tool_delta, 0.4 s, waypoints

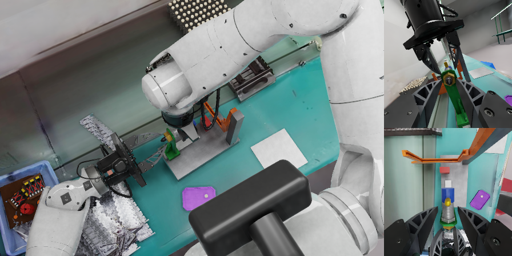R -36 894 341, 2 100 3, 54 1 -84, 42. L -81 914 311, 84 2 55, 51 35 -78, 39. Camera 1071, 0 93 36, 100 0 0

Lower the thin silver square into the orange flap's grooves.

R502501490499500500500 L500501494500500500501
